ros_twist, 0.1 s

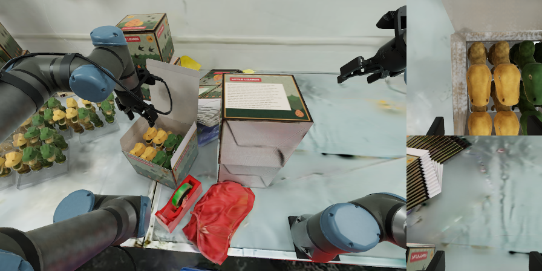R 376 -435 420, 46 2 -89, 4 -100 0, 87. L 314 262 258, 1 0 -100, -35 -94 0, 88. Camera -118 0 756, 61 4 -79, 6 -100 -1

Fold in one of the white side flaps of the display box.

right_twist: {linear: {x: 0.000, y: 0.000, z: 0.000}, angular: {x: 0.00, y: 0.00, z: 0.00}}
right_gripper: {position: 0.087}
left_twist: {linear: {x: 0.001, y: -0.011, z: -0.037}, angular: {x: 0.00, y: 0.00, z: 0.00}}
left_gripper: {position: 0.088}
